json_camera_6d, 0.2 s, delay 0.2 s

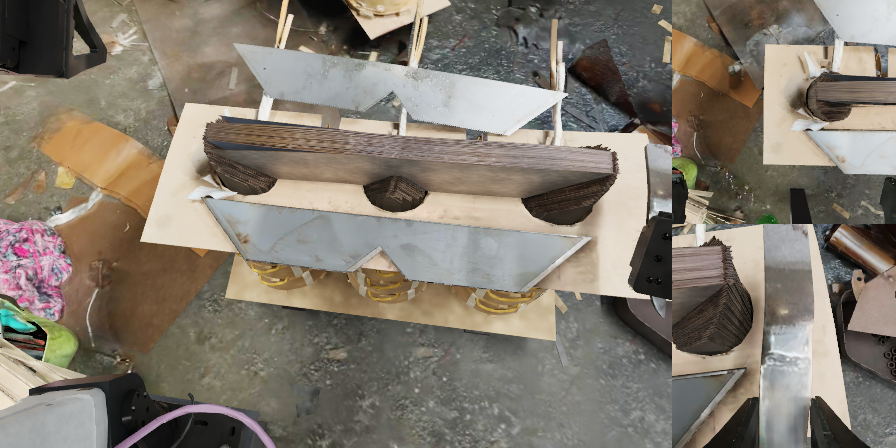R 319 14 457, 23 -25 94, 96 20 -18, 24. L -230 -134 360, 12 -6 99, 99 8 -11, 90. Camera 559, -8 -38 -92
{"right": {"position": [0.319, 0.014, 0.457], "rotation": [0.143, -0.946, -0.291, 0.962, 0.202, -0.184], "gripper": 0.024}, "left": {"position": [-0.230, -0.134, 0.360], "rotation": [0.069, -0.995, -0.072, 0.991, 0.077, -0.113], "gripper": 0.090}}

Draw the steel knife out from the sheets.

{"right": {"position": [0.287, 0.000, 0.410], "rotation": [-0.031, -0.959, -0.282, 0.996, -0.008, -0.084], "gripper": 0.000}, "left": {"position": [-0.205, -0.123, 0.370], "rotation": [0.222, -0.967, -0.124, 0.947, 0.244, -0.210], "gripper": 0.083}}
